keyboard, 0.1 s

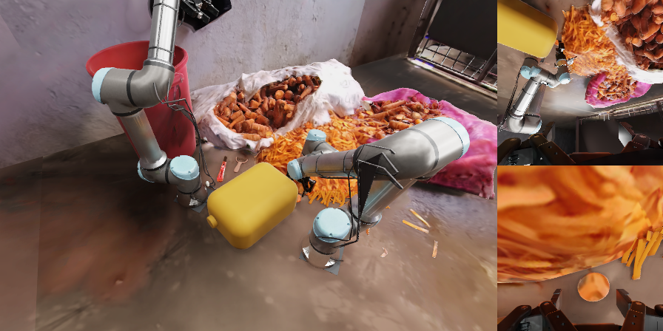R 229 941 757, -17 97 -19, 75 0 -66, 75. L -132 267 1051, 82 53 -24, 28 0 96, 87. Camera 980, 0 71 70, 100 0 0

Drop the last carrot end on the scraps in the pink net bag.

-
